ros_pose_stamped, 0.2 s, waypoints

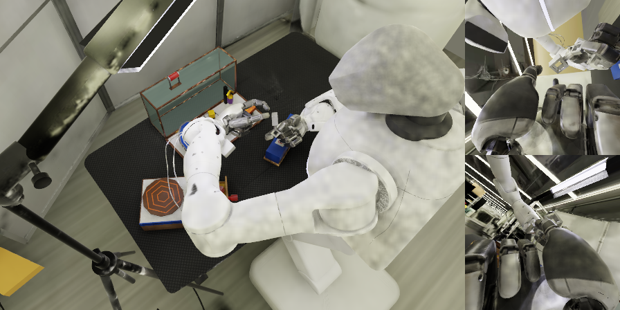R 311 71 207, -21 72 66, -12 -69 71, 21, tips -38 -83 197, -37 -110 197, -18 -77 99, 1 -78 93, 19 -85 82. L 358 80 267, -70 -71 4, 62 -64 -47, 40, tips -50 74 198, -48 122 199, -21 74 101, -1 77 95, 18 83 84. Camera -48 557 1043, 40 -33 -86, -64 -76 0
right_pose: {position: {x: 0.3107, y: 0.0715, z: 0.2067}, orientation: {x: -0.119, y: 0.392, z: 0.912, w: 0.015}}
right_gripper: {position: 0.0207}
right_thumb: {thumb_x: -0.0383, thumb_y: -0.0830, thumb_z: 0.1967}
right_index: {index_x: -0.0365, index_y: -0.1105, index_z: 0.1974}
right_middle: {middle_x: -0.0184, middle_y: -0.0769, middle_z: 0.0994}
right_ring: {ring_x: 0.0013, ring_y: -0.0783, ring_z: 0.0931}
right_little: {little_x: 0.0190, little_y: -0.0848, little_z: 0.0818}
left_pose: {position: {x: 0.3575, y: 0.0804, z: 0.2668}, orientation: {x: 0.556, y: 0.412, z: -0.714, w: 0.110}}
left_gripper: {position: 0.0397}
left_thumb: {thumb_x: -0.0499, thumb_y: 0.0738, thumb_z: 0.1980}
left_index: {index_x: -0.0481, index_y: 0.1223, index_z: 0.1991}
left_middle: {middle_x: -0.0209, middle_y: 0.0740, middle_z: 0.1012}
left_ring: {ring_x: -0.0010, ring_y: 0.0766, ring_z: 0.0947}
left_little: {little_x: 0.0175, little_y: 0.0830, little_z: 0.0835}

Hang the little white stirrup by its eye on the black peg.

right_pose: {position: {x: 0.3107, y: 0.0716, z: 0.2067}, orientation: {x: -0.120, y: 0.391, z: 0.912, w: 0.014}}
right_gripper: {position: 0.0000}
right_thumb: {thumb_x: -0.0385, thumb_y: -0.0827, thumb_z: 0.1968}
left_pose: {position: {x: 0.3734, y: 0.0746, z: 0.3085}, orientation: {x: 0.587, y: 0.451, z: -0.665, w: 0.102}}
left_gripper: {position: 0.0419}
left_thumb: {thumb_x: -0.0498, thumb_y: 0.0739, thumb_z: 0.1979}
left_index: {index_x: -0.0480, index_y: 0.1222, index_z: 0.1990}
